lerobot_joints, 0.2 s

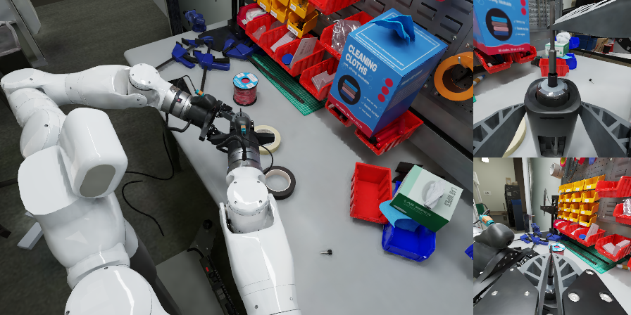R joints -12 -33 9 -130 84 11 -10, 408 115 251, 47 87 -14, 88 -47 0, 1. L joints 141 -18 -137 -136 -73 23 -17, 410 126 169, 65 -67 -35, -72 -70 0, 58. Camera 117 -376 830, 30 52 -80, 87 -49 0
{"right_j1.pos": -11.9, "right_j2.pos": -33.3, "right_j3.pos": 9.0, "right_j4.pos": -130.3, "right_j5.pos": 84.0, "right_j6.pos": 10.9, "right_j7.pos": -9.9, "right_grip.pos": 1, "left_j1.pos": 140.5, "left_j2.pos": -18.0, "left_j3.pos": -137.5, "left_j4.pos": -135.9, "left_j5.pos": -73.1, "left_j6.pos": 23.1, "left_j7.pos": -17.3, "left_grip.pos": 78}

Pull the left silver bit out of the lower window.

{"right_j1.pos": -12.2, "right_j2.pos": -33.3, "right_j3.pos": 8.8, "right_j4.pos": -130.3, "right_j5.pos": 83.7, "right_j6.pos": 10.5, "right_j7.pos": -9.8, "right_grip.pos": 0, "left_j1.pos": 140.5, "left_j2.pos": -18.0, "left_j3.pos": -137.5, "left_j4.pos": -135.9, "left_j5.pos": -73.1, "left_j6.pos": 23.1, "left_j7.pos": -17.3, "left_grip.pos": 62}
